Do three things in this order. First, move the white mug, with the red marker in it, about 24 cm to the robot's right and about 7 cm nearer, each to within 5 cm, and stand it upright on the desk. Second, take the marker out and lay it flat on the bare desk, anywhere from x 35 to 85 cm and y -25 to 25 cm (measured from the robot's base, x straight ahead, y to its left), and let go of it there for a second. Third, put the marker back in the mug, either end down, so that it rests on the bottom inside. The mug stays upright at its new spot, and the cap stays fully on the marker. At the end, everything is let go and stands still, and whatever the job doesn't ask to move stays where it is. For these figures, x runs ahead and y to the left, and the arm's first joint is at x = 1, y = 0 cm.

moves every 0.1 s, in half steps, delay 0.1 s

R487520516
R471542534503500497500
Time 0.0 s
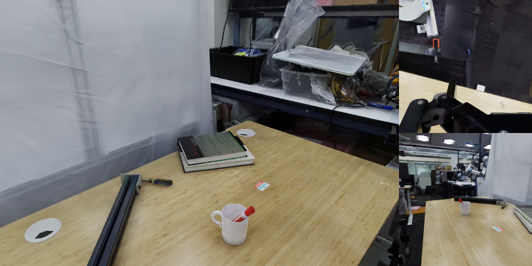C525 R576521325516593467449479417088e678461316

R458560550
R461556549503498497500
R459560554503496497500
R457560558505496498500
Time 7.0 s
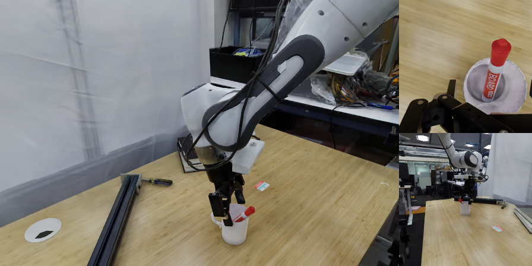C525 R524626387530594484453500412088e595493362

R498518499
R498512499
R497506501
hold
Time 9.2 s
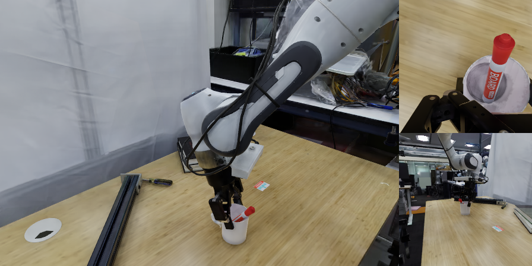C525 R523627388530594484453500412072e595493363

R569422539
R585434541
R597452544
R599466542
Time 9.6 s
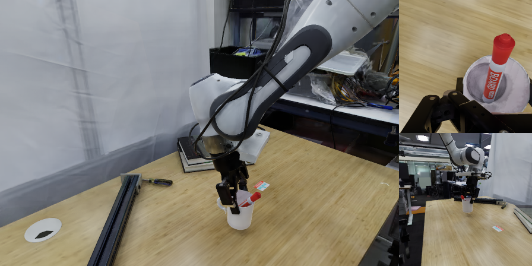C525 R529620395529594485453501412072e599488363

R597474542
R594478545
R590478545
R587478546
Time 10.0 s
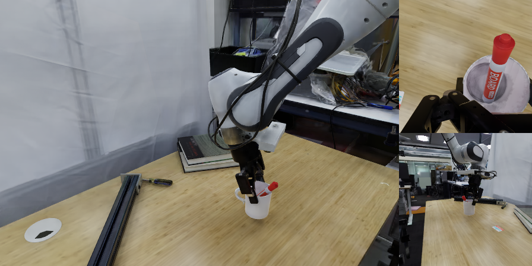C525 R544619404531594484453500412072e605483365

R587478546
R586478548
R584480547
R584482547
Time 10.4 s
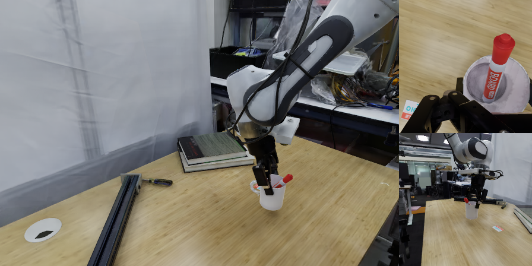C525 R557619412531594484453500412072e609480367

R584484547
R580484543
R567498536
R552508526
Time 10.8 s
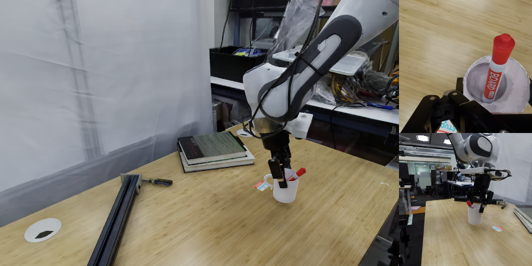C525 R569620420531594484453500412072e613479368

R538514518
R526512511
R516516509
R508518507
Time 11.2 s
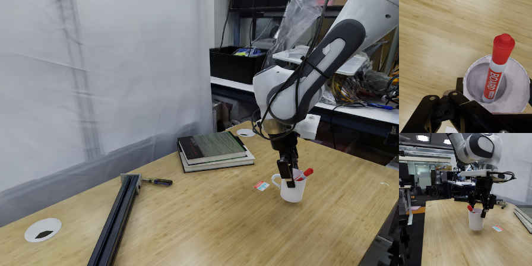C525 R574622422531594484453500412072e614479370

R506518507
R504516506
R506516507
R505514509
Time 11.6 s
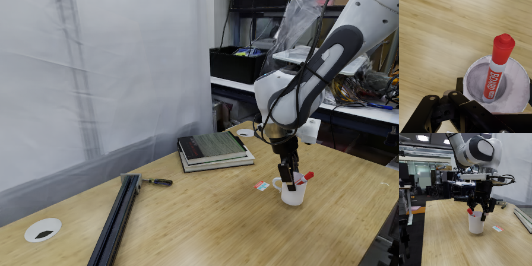C525 R574626422531594484453500412072e613480371

R505514509
R503508508
R501502507
R501498507
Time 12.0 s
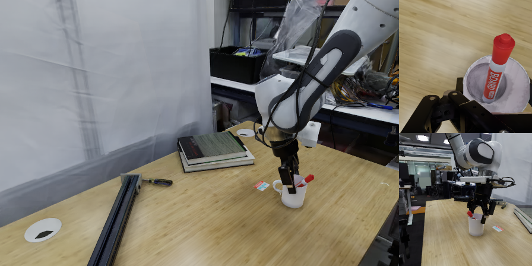C525 R575628422531594484453500412072e613481372

R501498507
R501498507
R500498504
hold
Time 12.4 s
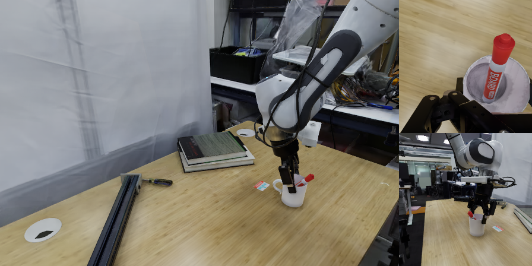C525 R575628423530594484453500412072e613481372

R496498498
R495498496
R495498496
R495498496
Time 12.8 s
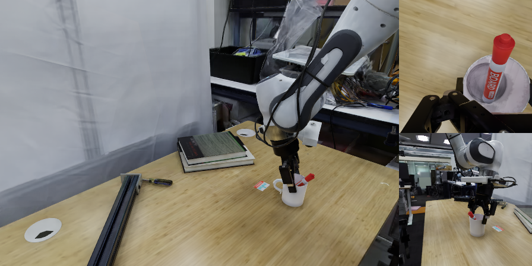C525 R575628423530594484453500412072e613481372

hold
hold
hold
hold
R502498501500502500516
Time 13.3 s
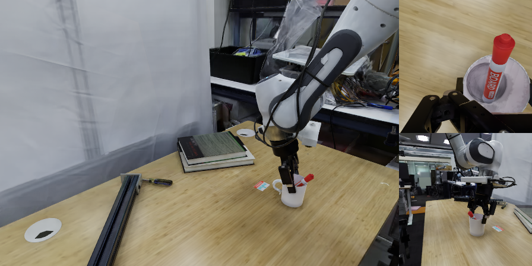C525 R575628423530594484454500411072e613481372

R502498501500502500516
R500498500500502500516
R500498500500502500510
hold
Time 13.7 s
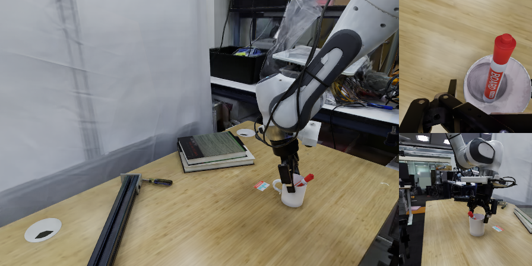C525 R575628423530594484453500412088e613481372

hold
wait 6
R512488492493500486500
R521474485485498472500
R526462483481498462500
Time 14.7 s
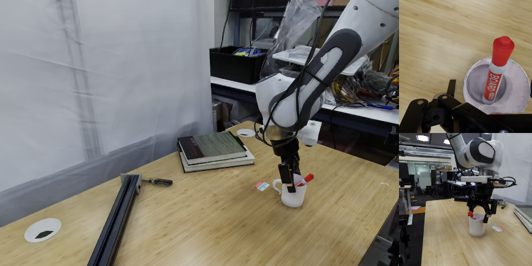C525 R577626422534592481452499412088e613481372

R524458488481496458500
R526464493480494453500
R529470497481492451500
R521488506488494465500
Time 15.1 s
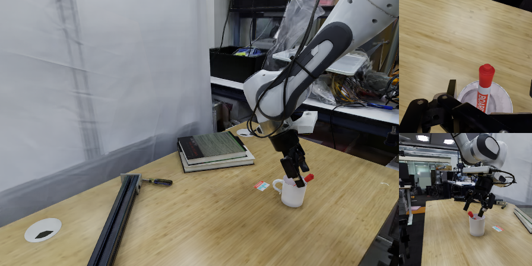C525 R581617417551580470453497412088e611483372

R512502513495494476500
R508510518500496485500
R506510517502496490500
R504508517503496493500
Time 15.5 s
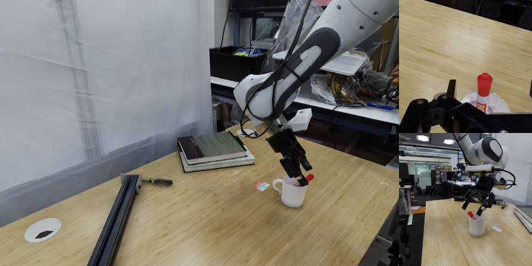C525 R582617417557576468453497412088e608487374

R505506515503496493500
R504504512502496494500
R501504507
R500504504
